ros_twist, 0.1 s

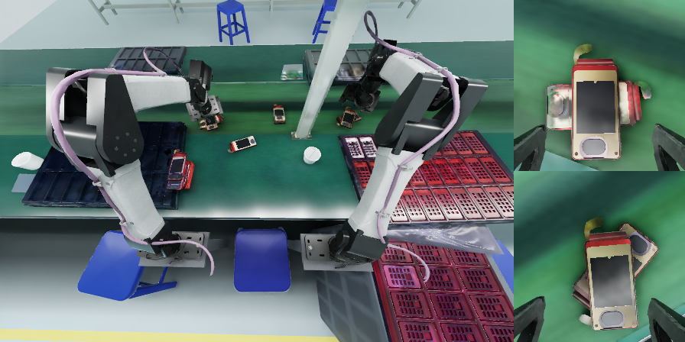R 548 -414 85, 34 -21 -92, -51 -86 0, 75. L 514 212 82, 52 19 -83, 34 -94 0, 75. Camera 22 -20 558, 41 3 -91, 2 -100 -2

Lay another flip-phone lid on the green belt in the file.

right_twist: {linear: {x: -0.018, y: -0.027, z: -0.097}, angular: {x: -0.01, y: 0.03, z: 0.21}}
right_gripper: {position: 0.076}
left_twist: {linear: {x: 0.036, y: 0.016, z: -0.074}, angular: {x: 0.00, y: -0.01, z: 0.03}}
left_gripper: {position: 0.076}
